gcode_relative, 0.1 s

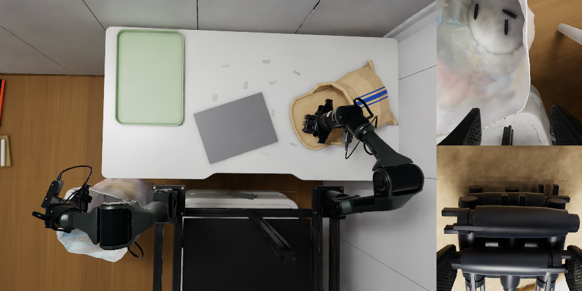R 292 -255 55, 0 3 -100, -98 19 1, 71. L -21 598 97, -6 9 -99, 94 -33 -9, 43. Camera 160 190 1116, 4 -6 -100, 2 -100 6

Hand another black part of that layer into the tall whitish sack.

T1 G91 G1 X-0.6 Y1.6 Z9.6 A0.1 B0.1 C0.0 S29.8
T2 G91 G1 X12.8 Y-5.3 Z2.8 A-0.7 B-1.0 C-1.5 S44.3
